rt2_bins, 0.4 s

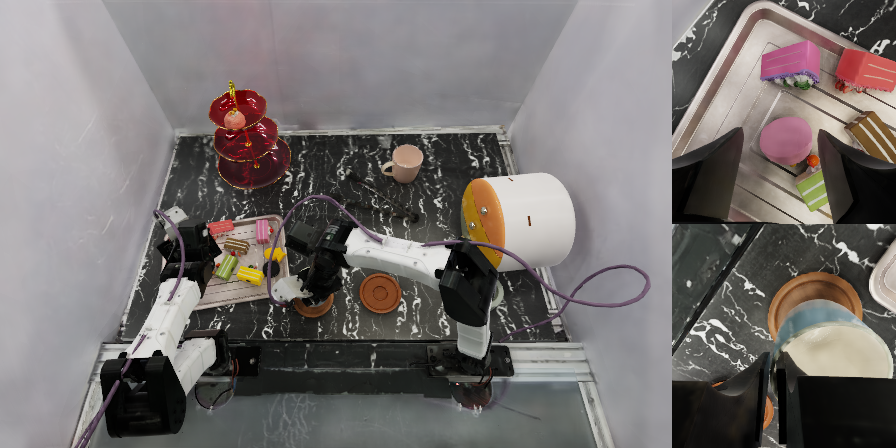R 129 54 101, -30 33 -89, 78 63 -2, 6. L 256 388 89, 61 51 -60, 64 -77 -1, 60. Camera -168 -4 953, 51 2 -86, 0 -100 -2

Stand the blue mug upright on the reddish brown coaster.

0 128 128 128 128 128 128 255 128 128 128 128 128 128 91
